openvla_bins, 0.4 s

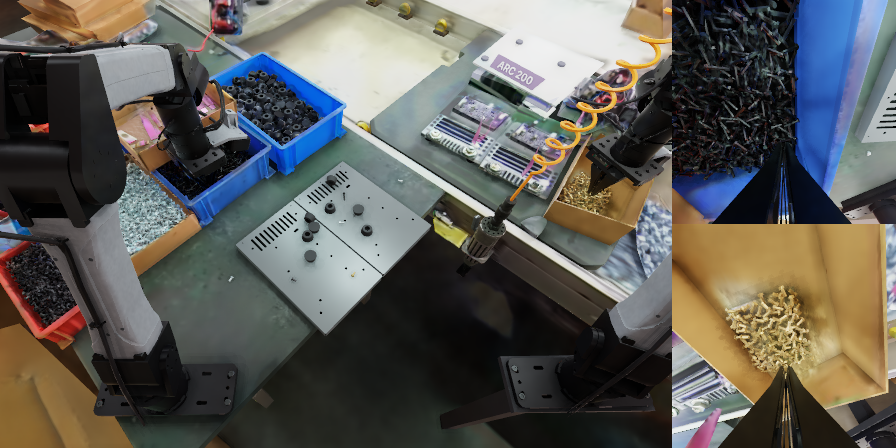R 503 -69 702, -2 57 82, 45 74 -50, 5. L -250 -80 704, -1 58 81, 70 58 -40, 4. Camera 614, 0 -54 -84

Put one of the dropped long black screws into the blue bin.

129 128 128 127 128 129 42 128 128 128 128 128 128 42
